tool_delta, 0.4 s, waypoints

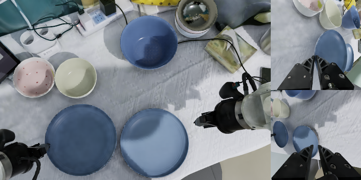R 176 853 113, -51 86 -2, 85 51 13, 17. L -248 889 53, 43 83 35, 84 -51 17, 3. Camera 965, 0 97 24, 100 0 0

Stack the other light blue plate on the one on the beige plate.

R500500500500500500501 L449636555497500499497
